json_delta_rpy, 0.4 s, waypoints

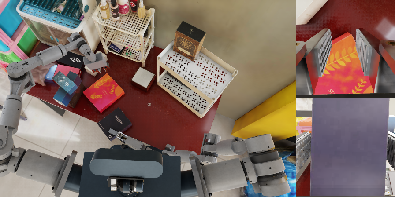R 211 164 24, 43 90 -9, 3 8 100, 74. L 558 239 94, 16 -5 -99, 29 -95 10, 28. Camera -40 -48 1334, 33 1 -94, 4 -100 0

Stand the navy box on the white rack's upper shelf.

{"right": {"position": {"x": 1.4, "y": 2.7, "z": -0.5}, "rotation": {"roll": 0.1, "pitch": 0.4, "yaw": -0.3}, "grip": 0.94}, "left": {"position": {"x": 0.0, "y": 0.1, "z": 0.0}, "grip": 0.37}}
